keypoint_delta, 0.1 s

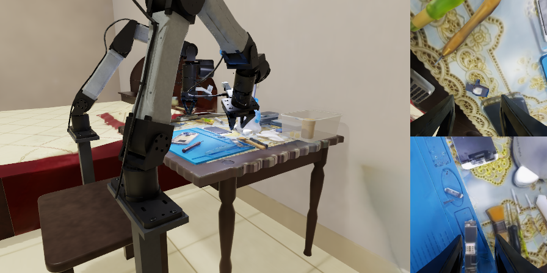R 101 183 794, -6 89 46, 96 -8 26, 36. L -71 181 1067, -4 100 9, 11 9 -99, 49. Camera 241, 0 27 96, 100 0 0

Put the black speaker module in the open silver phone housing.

R500500500504500501496500499 L492514510478495480500505491
